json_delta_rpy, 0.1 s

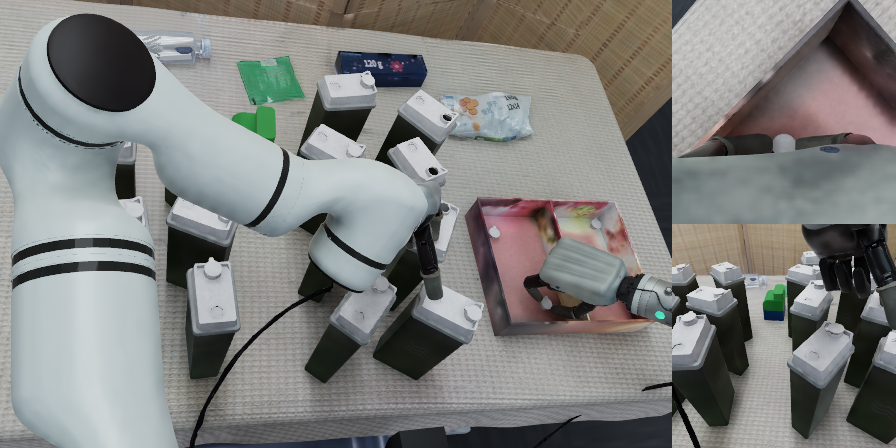R 320 -405 27, -19 12 -97, 71 71 -6, 17, tips -12 99 115, -29 114 143, -31 81 89, -41 86 70, -56 84 59. L 301 -126 221, -46 -52 -72, 88 -32 -34, 93, tips -11 71 140, -1 152 148, 13 80 96, 28 85 79, 41 88 64. Camera -5 199 853, 47 -28 -83, -14 -96 25

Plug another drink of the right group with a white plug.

{"right": {"position": {"x": 0.4, "y": -0.2, "z": 13.0}, "grip": 0.03}, "left": {"position": {"x": 0.2, "y": 0.0, "z": -1.0}, "grip": 1.00}}
